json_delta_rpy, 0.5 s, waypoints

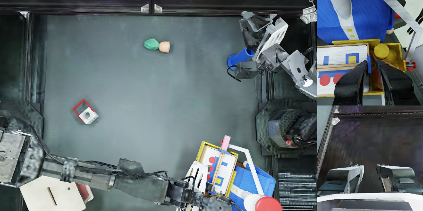R 281 -241 262, 80 53 -26, 21 15 97, 22. L -177 -162 171, -24 -69 -69, -94 34 -2, 14. Camera -7 3 835, 11 -4 -99, -1 -100 4

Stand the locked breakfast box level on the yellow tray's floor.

{"right": {"position": {"x": -0.1, "y": 0.2, "z": -0.8}, "rotation": {"roll": -0.1, "pitch": -0.1, "yaw": 0.3}, "grip": 0.34}, "left": {"position": {"x": 3.8, "y": -0.6, "z": 0.9}, "rotation": {"roll": 1.0, "pitch": -0.2, "yaw": 0.4}, "grip": 0.29}}
